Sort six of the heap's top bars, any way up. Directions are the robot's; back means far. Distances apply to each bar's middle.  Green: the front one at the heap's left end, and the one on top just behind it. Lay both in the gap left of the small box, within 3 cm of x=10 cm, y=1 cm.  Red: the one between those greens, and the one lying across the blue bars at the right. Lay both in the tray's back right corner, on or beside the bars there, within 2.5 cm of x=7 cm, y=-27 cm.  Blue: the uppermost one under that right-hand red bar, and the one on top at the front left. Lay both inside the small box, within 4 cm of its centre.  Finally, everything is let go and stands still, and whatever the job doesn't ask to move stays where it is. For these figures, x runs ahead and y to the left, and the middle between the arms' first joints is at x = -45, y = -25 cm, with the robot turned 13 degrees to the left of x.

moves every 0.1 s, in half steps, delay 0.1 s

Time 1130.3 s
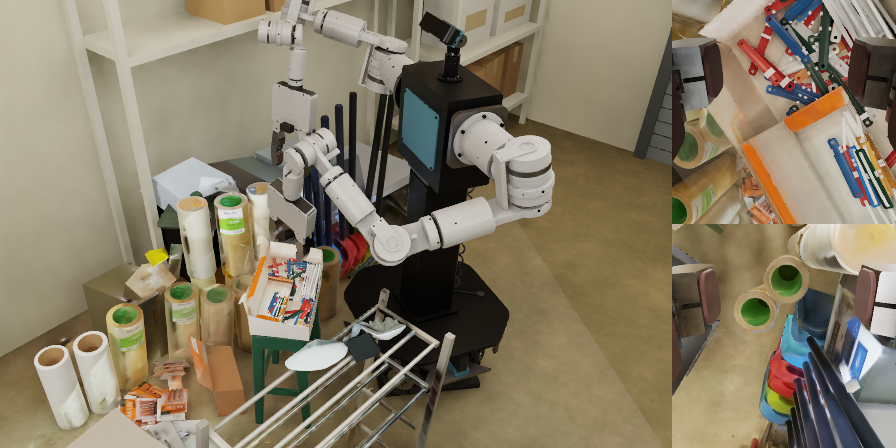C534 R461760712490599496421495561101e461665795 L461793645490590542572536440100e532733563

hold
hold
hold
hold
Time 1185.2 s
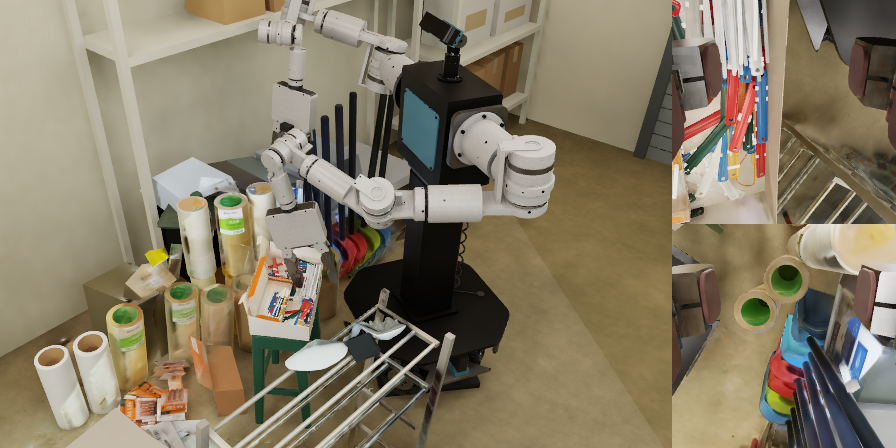C534 R461760712490599496421495561101e461665795 L484811626525597505596476488100e526720586

hold
hold
hold
hold
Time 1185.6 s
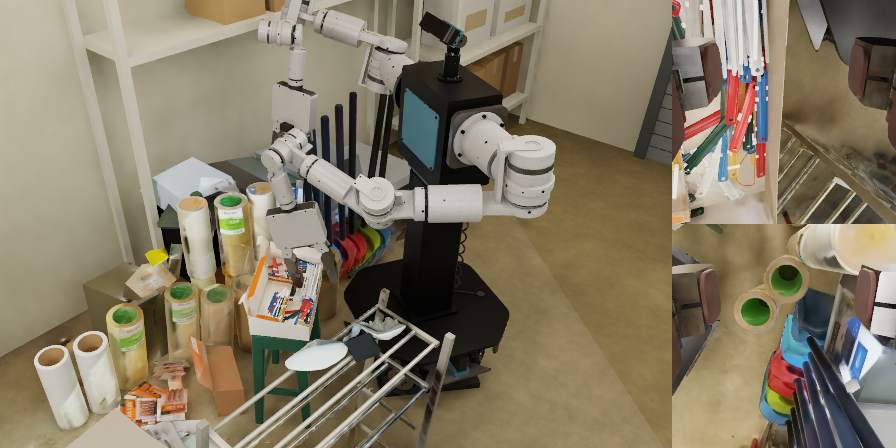C534 R461760712490599496421495561101e461665795 L484811626525597505596476488101e526720586

hold
hold
hold
hold
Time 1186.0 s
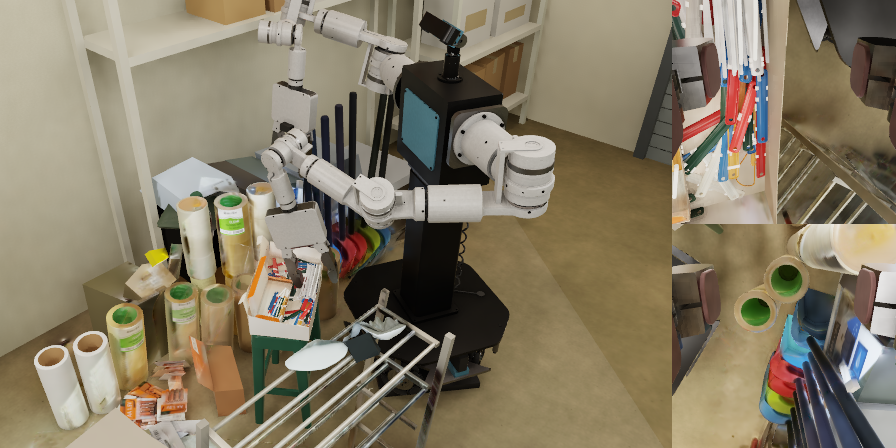C534 R461760712490599496421495561101e461665795 L484811626525597505596476488101e526720586

hold
hold
hold
hold
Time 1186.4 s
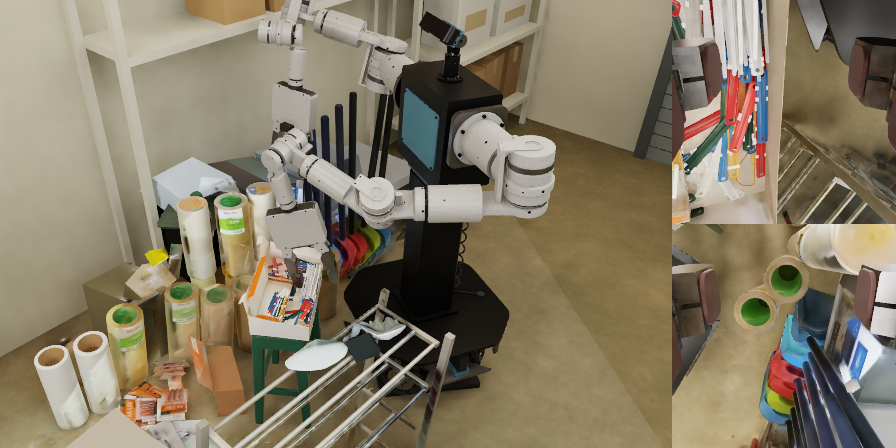C534 R461760712490599496421495561101e461665795 L484812626525597505596476488100e526720586

hold
hold
hold
hold
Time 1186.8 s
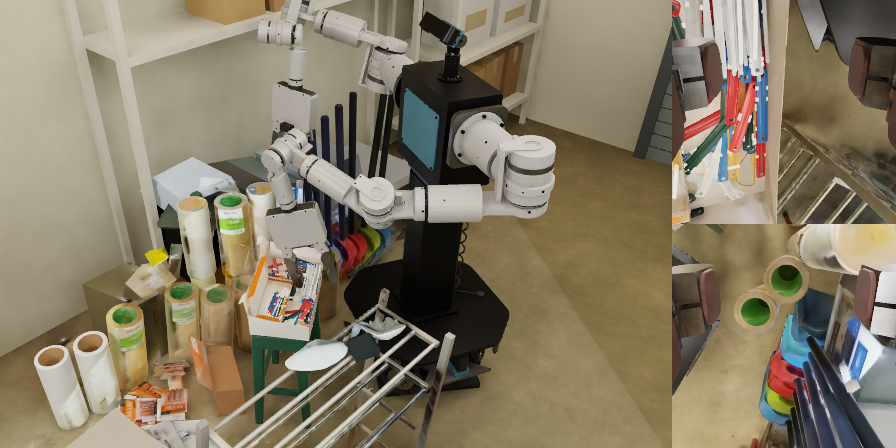C534 R461760712490599496421495561101e461665795 L484812626525597505596476488101e526720586

hold
hold
hold
hold
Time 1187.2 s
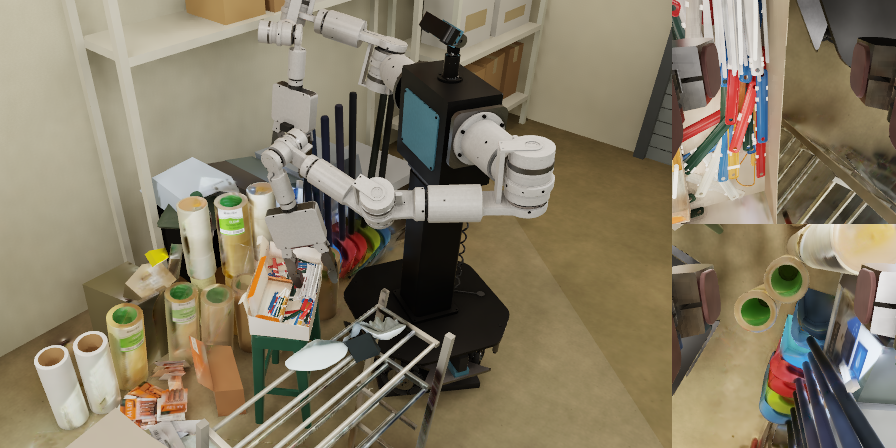C534 R461760712490599496421495561101e461665795 L484812626525597505596476488101e526720586

hold
hold
hold
hold
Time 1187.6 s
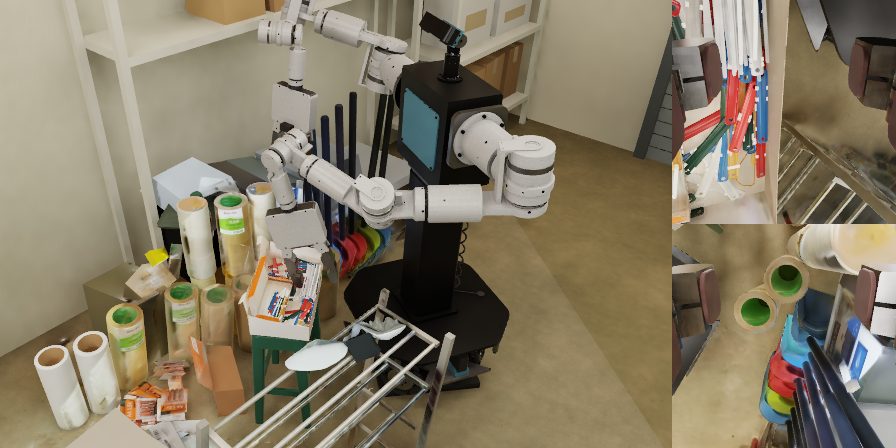C534 R461760712490599496421495561101e461665795 L484812626525597505596476488100e526720586

hold
hold
hold
hold
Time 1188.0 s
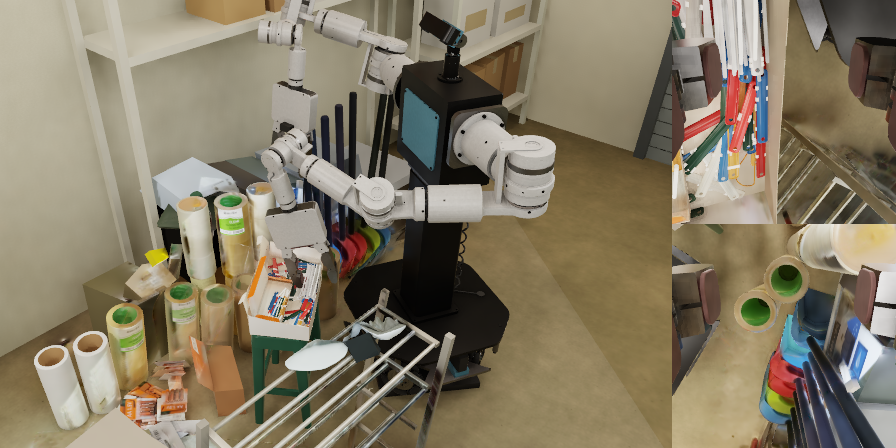C534 R461760712490599496421495561101e461665795 L484811626525597505596476488101e526720586

hold
hold
hold
hold
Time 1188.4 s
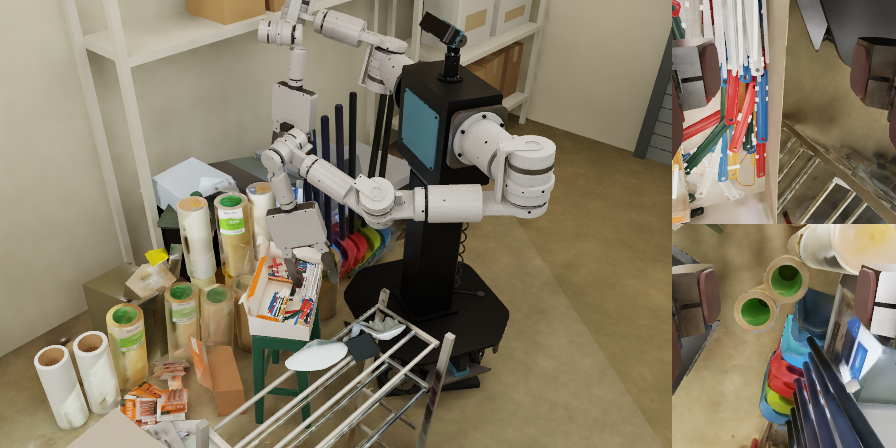C534 R461760712490599496421495561101e461665795 L484811626525597505596476488101e526720586

hold
hold
hold
hold
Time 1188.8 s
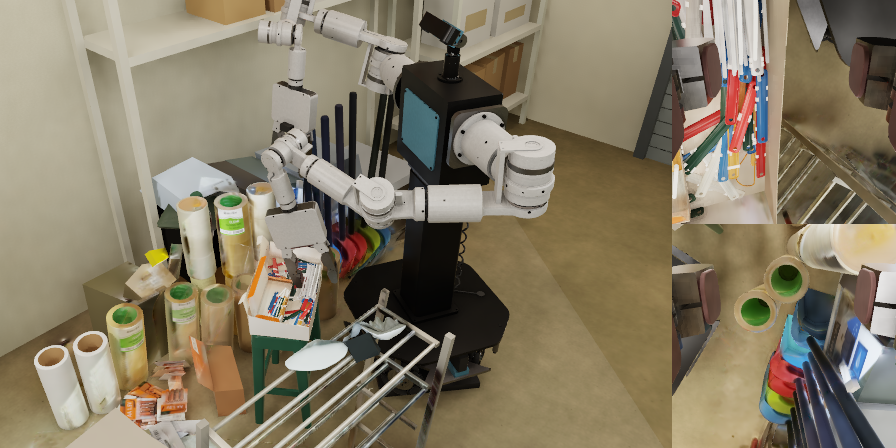C534 R461760712490599496421495561101e461665795 L484811626525597505596476488100e526720586

hold
hold
hold
hold
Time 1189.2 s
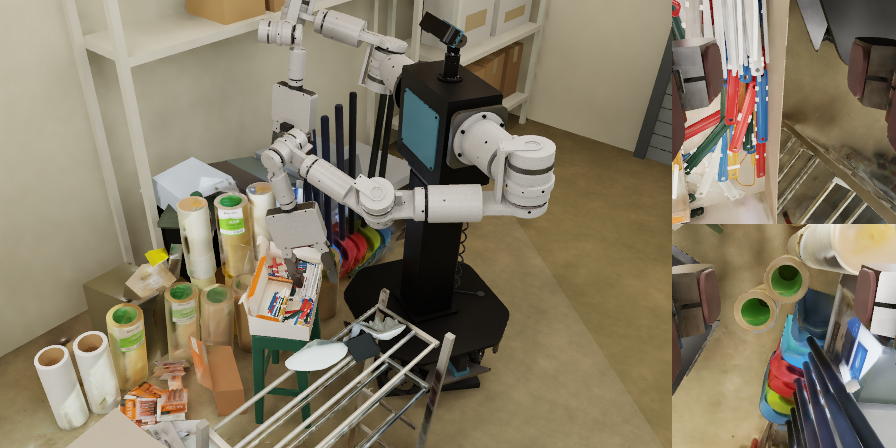C534 R461760712490599496421495561101e461665795 L484811626525597505596476488100e526720586

hold
hold
hold
hold
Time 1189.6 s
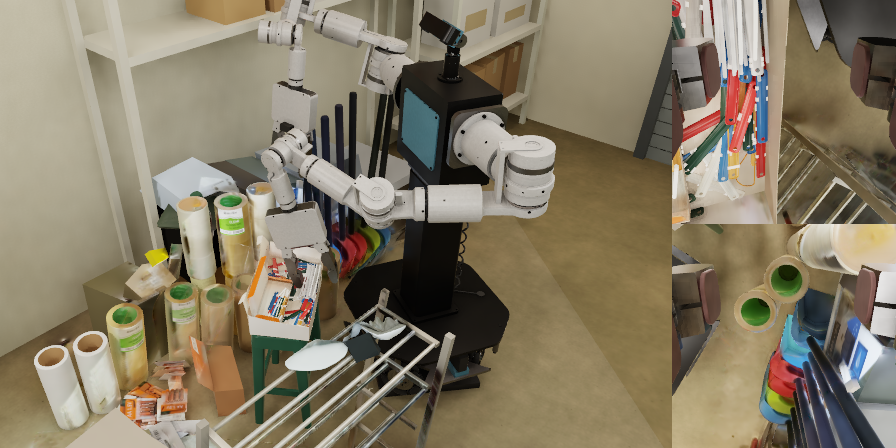C534 R461760712490599496421495561101e461665795 L484811626525597505596476488101e526720586

hold
hold
hold
hold
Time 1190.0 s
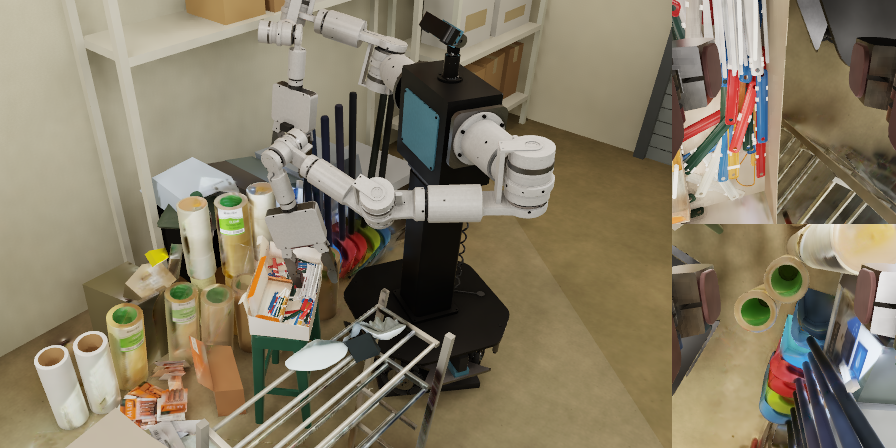C534 R461760712490599496421495561101e461665795 L484811626525597505596476488100e526721585

L508500498505498496500
L517502499510498493500
L520502495510496493500
L518502496509496491500
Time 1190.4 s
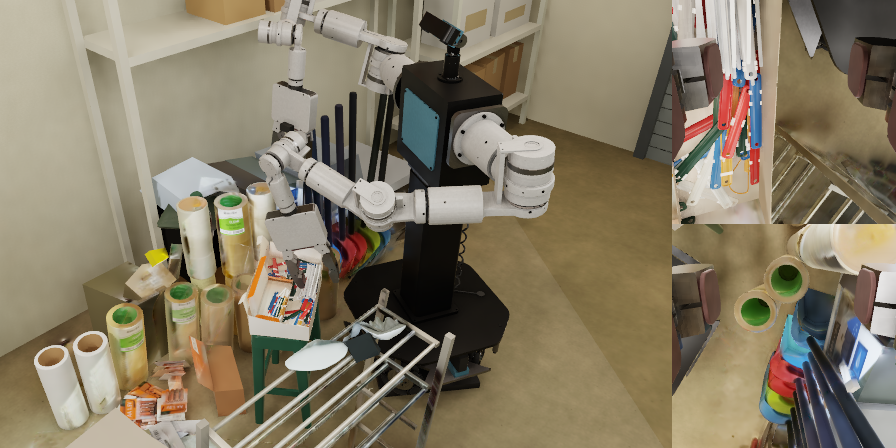C534 R461760712490599496421495561101e461665795 L486812626527596510596474489100e526722583

L516502497507498492500
L513502499506498495500e500502476
L508504498e500504476
L506508495502498499500
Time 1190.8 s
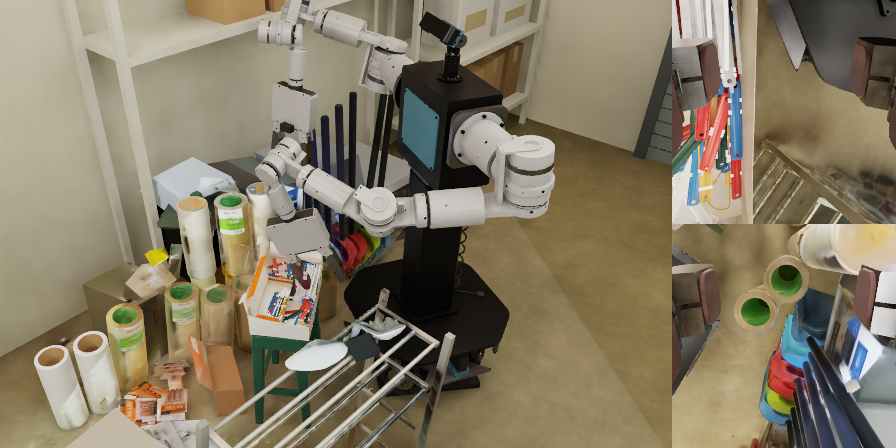C534 R461760712490599496421495561101e461665795 L489812625532593516595469489102e527723579

L506508499504500498500
L508508498
L507506501501498497500
L507506501
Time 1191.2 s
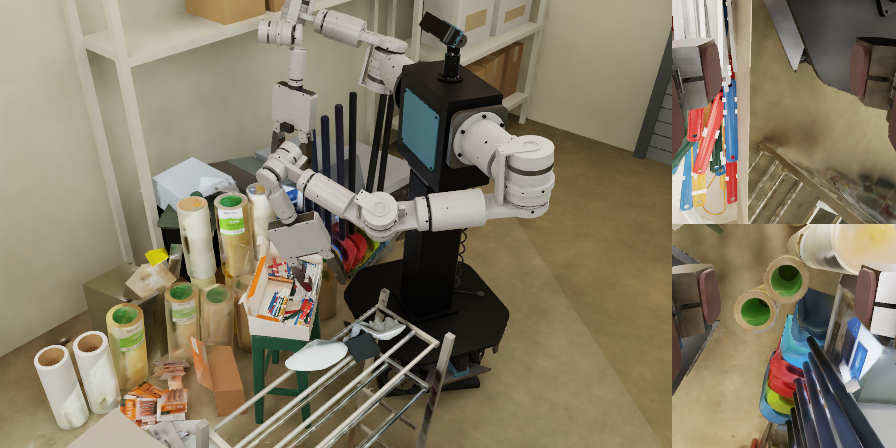C534 R461760712490599496421495561101e461665795 L491813625533593517594469489100e527725577

L504504500502500499500
L504504500
L504504498502500499500
L504504500
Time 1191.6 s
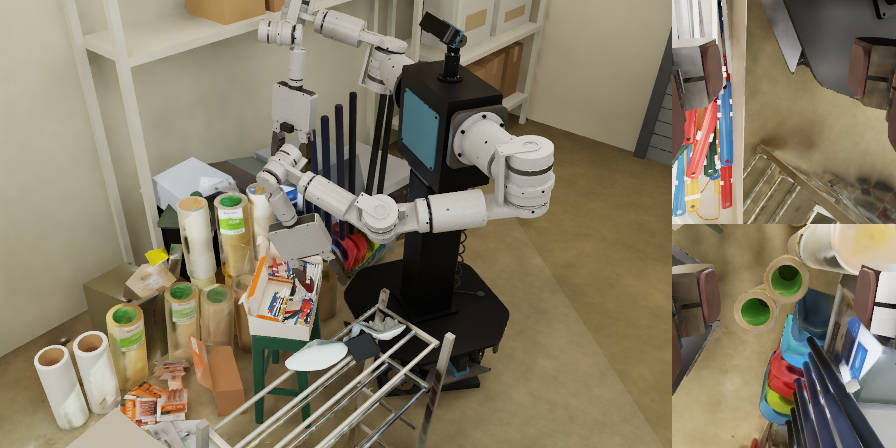C534 R461760712490599496421495561101e461665795 L492814625533592518594468489101e528726576

L504504500502498499500
L504504500
L504504500501500497500
L503504501e497494493
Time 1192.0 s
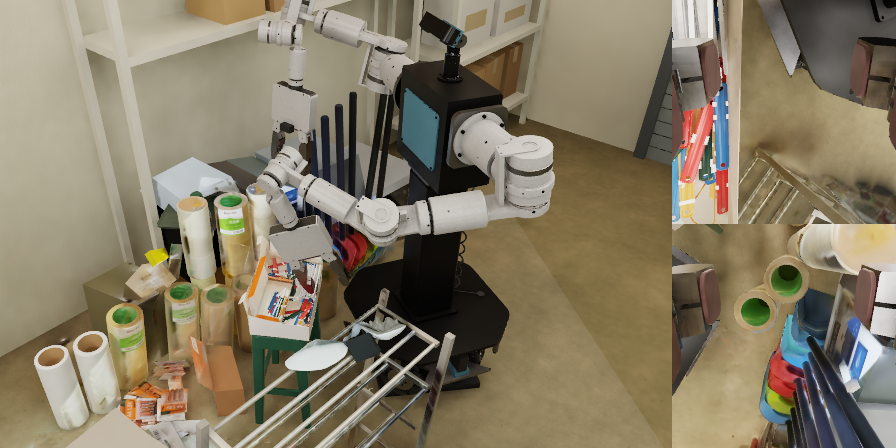C534 R461760712490599496421495561101e461665795 L493815625534592520594467489101e528727575

L502504499e499498487
L503504496502500499500
L504504498
L504504498
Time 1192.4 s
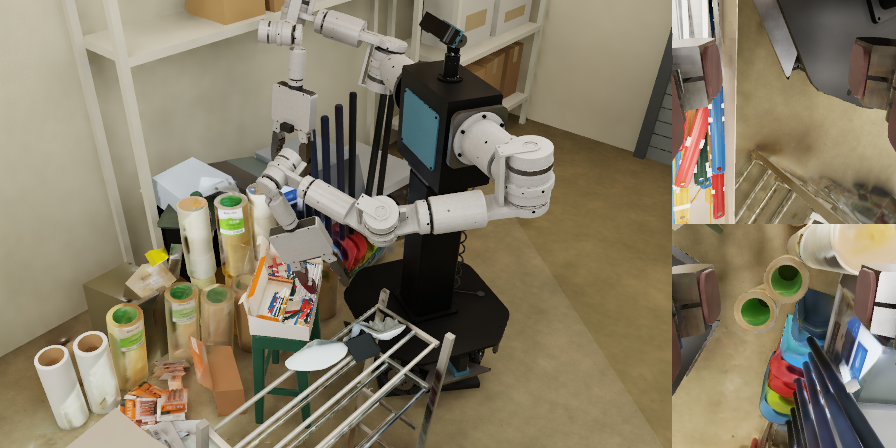C534 R461760712490599496421495561101e461665795 L493816625535591520594466489100e528726574

L503504501
L503502501
hold
hold
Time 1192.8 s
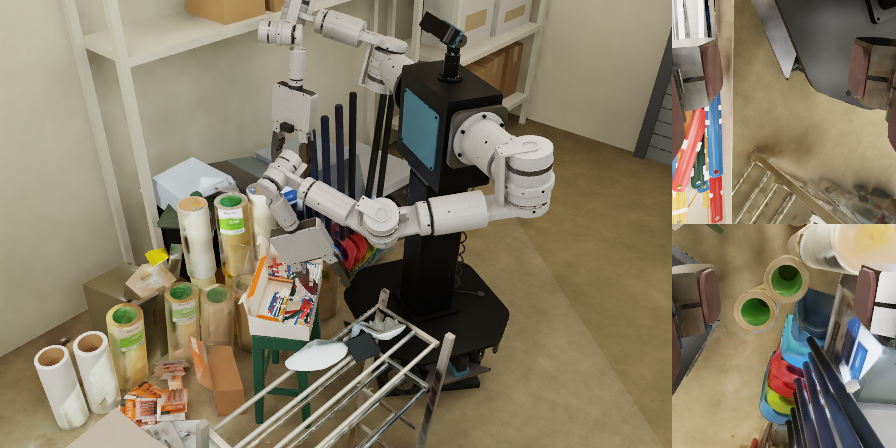C534 R461760712490599496421495561101e461665795 L494816625535591521593466488101e528727573

hold
hold
hold
hold
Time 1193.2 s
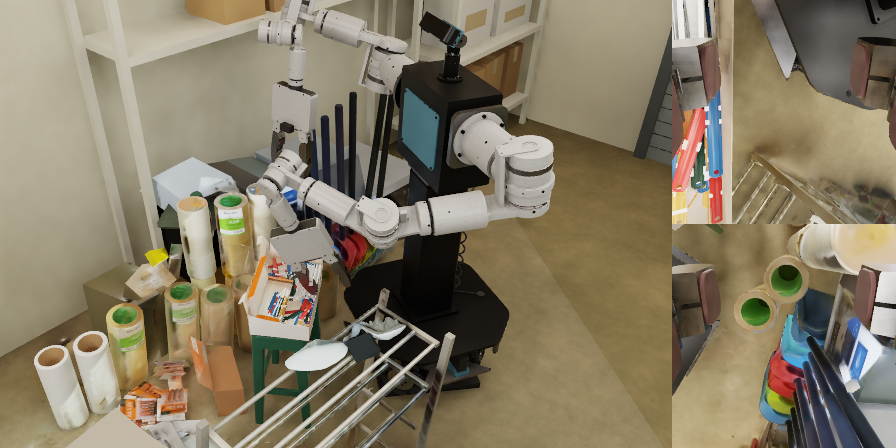C534 R461760712490599496421495561101e461665795 L494816625535591521593466488101e528727573

hold
hold
hold
hold
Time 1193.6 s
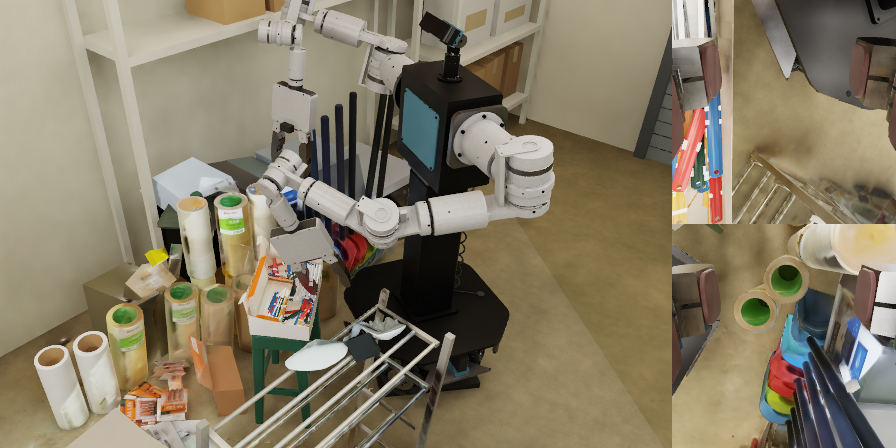C534 R461760712490599496421495561101e461665795 L494816625535591521593466488100e528727573

hold
hold
hold
hold
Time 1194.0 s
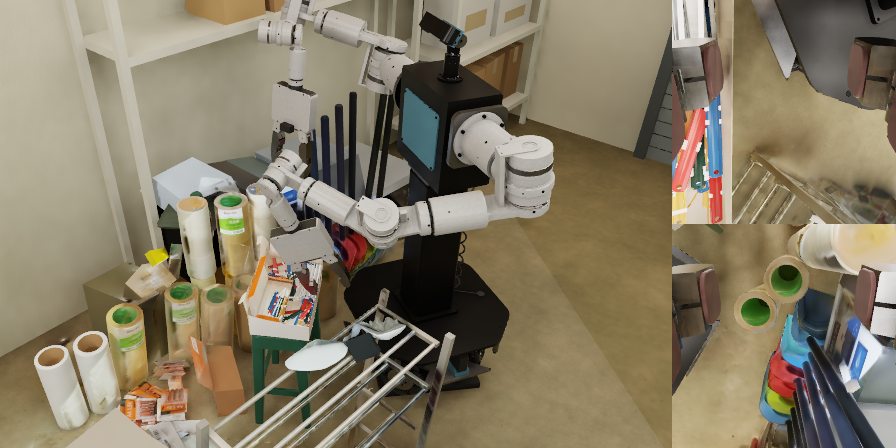C534 R461760712490599496421495561101e461665795 L494816625535591521593466488100e528727573

hold
hold
hold
hold
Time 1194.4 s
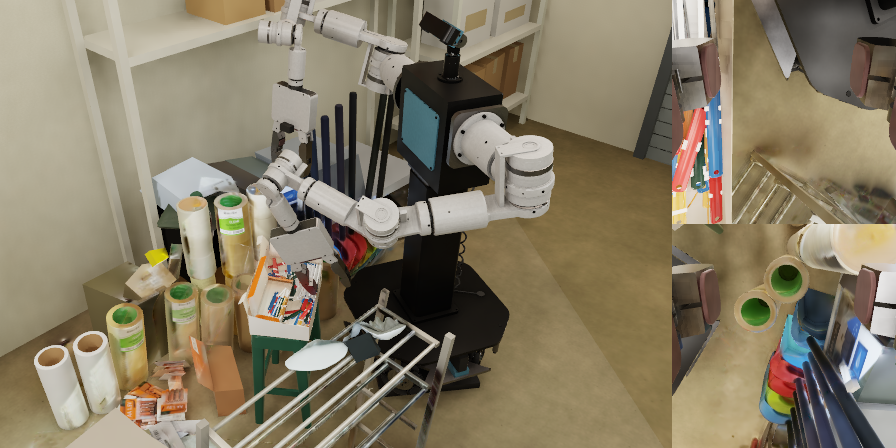C534 R461760712490599496421495561101e461665795 L494816625535591521593466488102e528727573

hold
hold
hold
hold
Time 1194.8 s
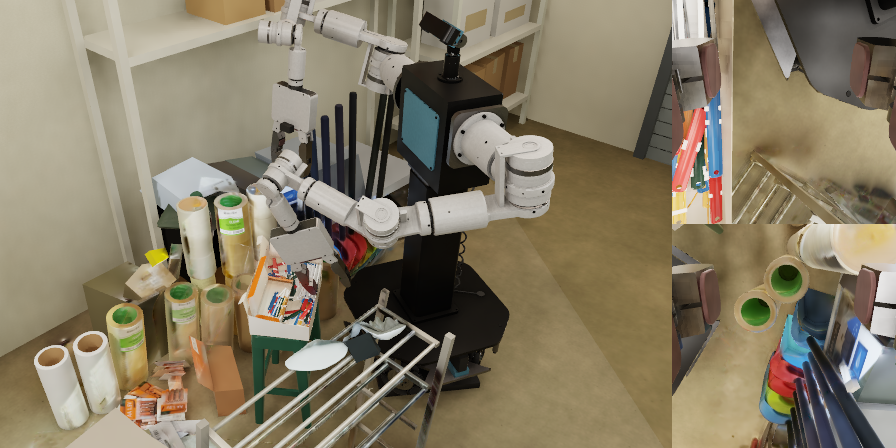C534 R461760712490599496421495561101e461665795 L494816625535591521593466488100e528727573

hold
hold
hold
hold
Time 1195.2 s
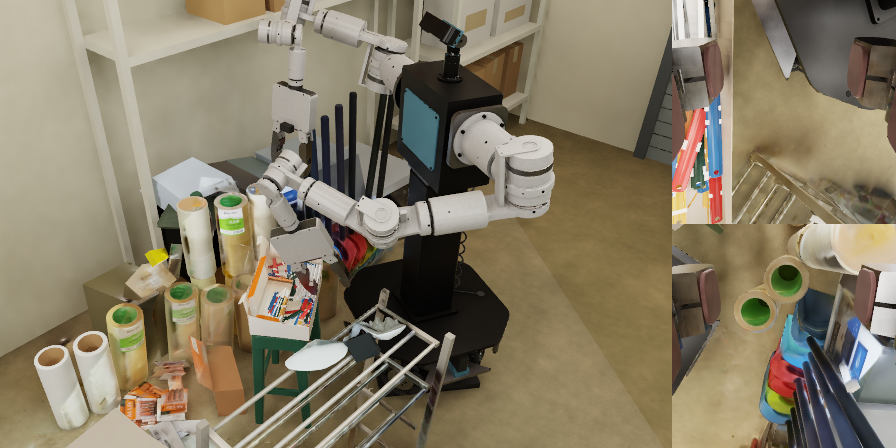C534 R461760712490599496421495561101e461665795 L494816625535591521593466488100e528727573

hold
hold
hold
hold
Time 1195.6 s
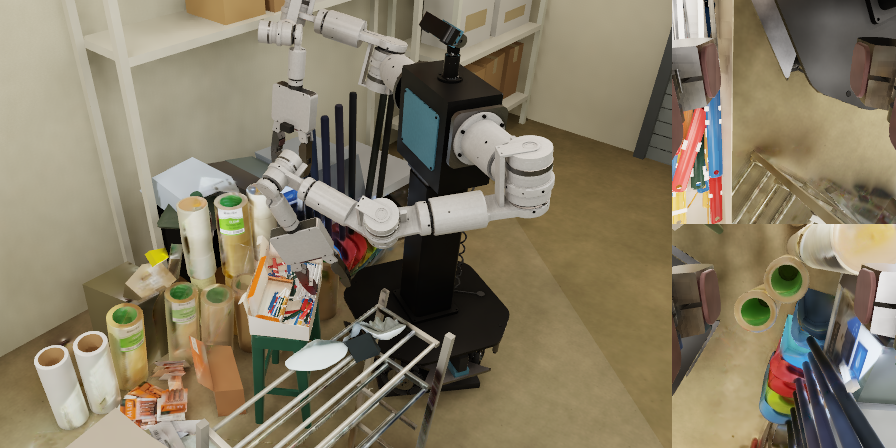C534 R461760712490599496421495561101e461665795 L494816625535591521593466488102e528727573

hold
hold
hold
hold
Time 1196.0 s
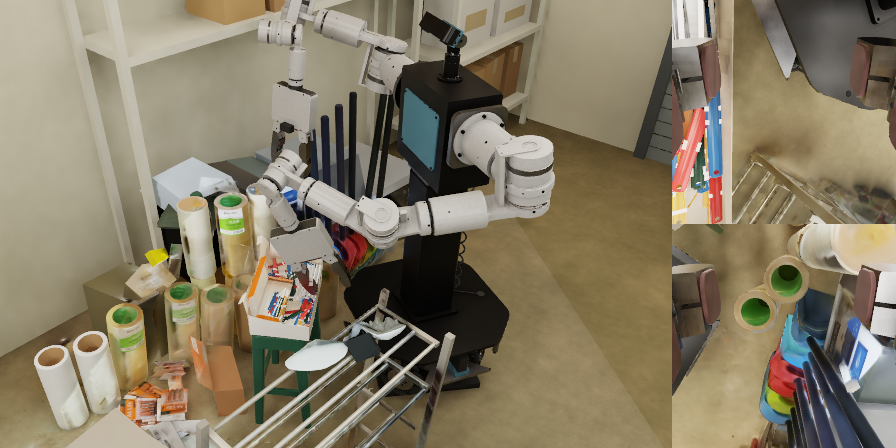C534 R461760712490599496421495561101e461665795 L494816625535591521593466488100e528727573

hold
hold
hold
hold
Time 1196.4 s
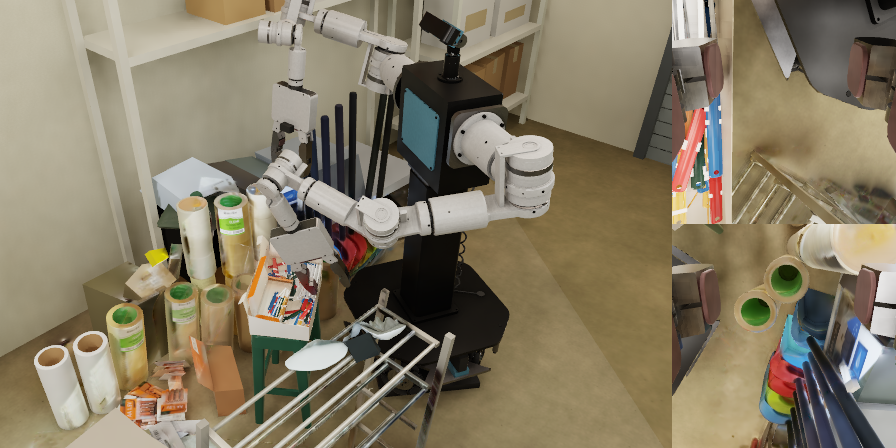C534 R461760712490599496421495561101e461665795 L494816625535591521593466488100e528727573

hold
hold
hold
hold
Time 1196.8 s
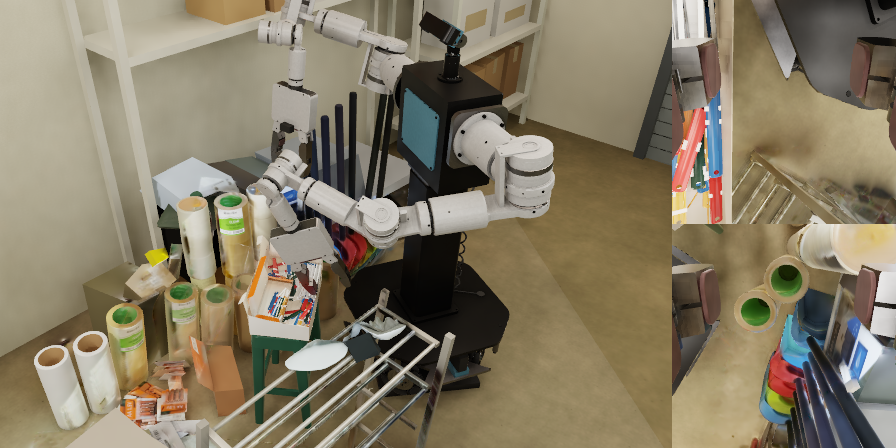C534 R461760712490599496421495561101e461665795 L494816625535591521593466488102e528727573

hold
hold
hold
hold
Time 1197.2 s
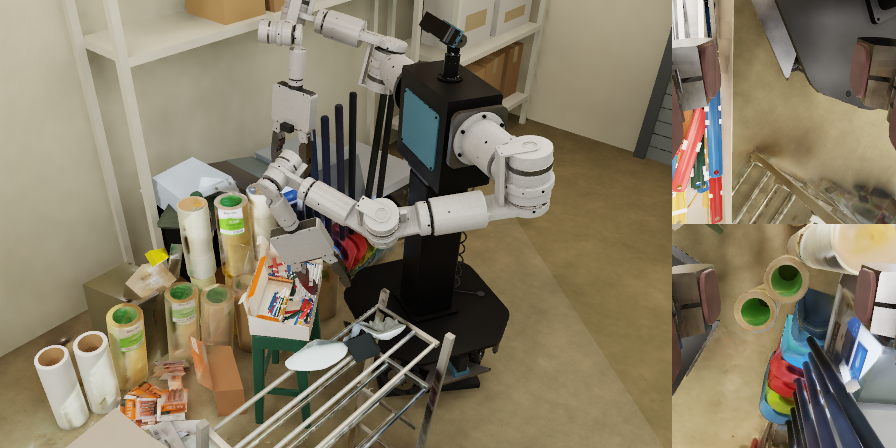C534 R461760712490599496421495561101e461665795 L494816625535591521593466488101e528727573

hold
hold
hold
hold
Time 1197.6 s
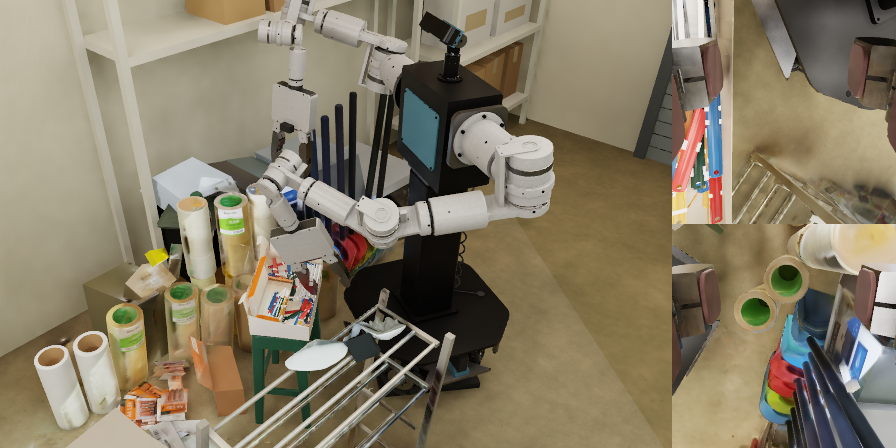C534 R461760712490599496421495561101e461665795 L494816625535591521593466488100e528727573

hold
hold
hold
hold
